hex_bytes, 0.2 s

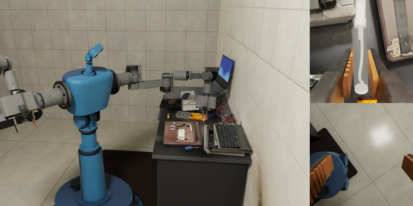R -567 513 1094, 28 93 -25, -67 0 -75, 68. L 355 759 1791, -7 97 -24, -96 0 29, 12. Base. Head 36 52. Camera 834, 0 34 94, 100 0 0

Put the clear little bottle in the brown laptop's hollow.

8008008008008008000008C47FA82E80C7F57A7DFE800800800800800
